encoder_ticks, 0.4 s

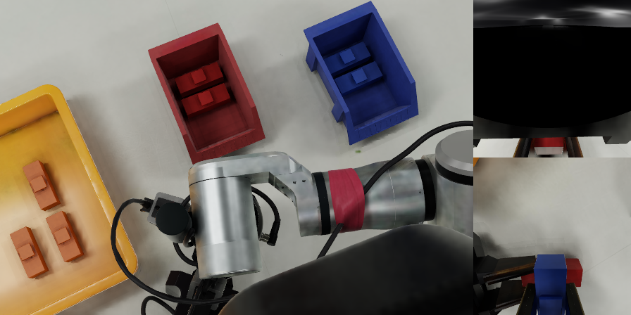R joints -61 -20 63 -89 -41 88 -63, 255 6 51, -1 0 -100, 77 -64 -1, 26. L joints 2 14 -30 -79 -18 -24 77, 234 25 23, 74 -62 -28, -64 -77 0, 26. Camera 173 24 1000, 19 -7 -98, -35 -94 0
1349,1822,2769,1033,1587,3049,1327,26,2073,2210,1709,1150,1844,1773,2926,26

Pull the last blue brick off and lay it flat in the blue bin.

1324,1809,2779,1012,1561,3055,1347,8,2073,2211,1710,1151,1847,1774,2928,9
